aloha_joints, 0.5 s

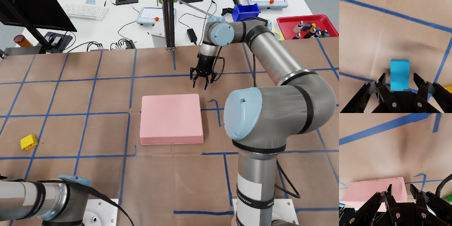R joints 93 -39 52 -72 -78 11, 650 -151 78, -53 18 -83, -22 -97 -7, 56. L joints -5 -100 -130 -39 90 -20, 168 788 31, 0 0 -100, 97 26 0, 82. Camera 173 -25 802, 41 5 -91, -1 -100 -5
[-0.090, -1.748, -2.271, -0.685, 1.568, -0.346, 0.94, 1.623, -0.672, 0.899, -1.252, -1.367, 0.199, 0.64]

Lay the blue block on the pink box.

[-0.088, -1.772, -2.275, -0.667, 1.563, -0.336, 0.48, 1.623, -0.672, 0.899, -1.252, -1.367, 0.199, 0.65]
